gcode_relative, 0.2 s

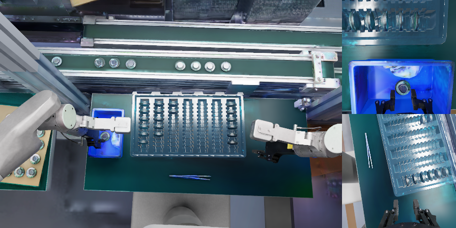R 292 -187 150, 8 46 -88, 98 -18 0, 28. L 325 281 30, 0 -21 -98, -100 -4 1, 30. Camera 183 53 961, 23 1 -97, 3 -100 0

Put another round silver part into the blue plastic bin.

T1 G91 G1 X0.0 Y0.0 Z0.0 A0.0 B0.0 C0.0 S29.9
T2 G91 G1 X0.1 Y-0.4 Z1.5 A0.0 B0.0 C0.0 S30.5
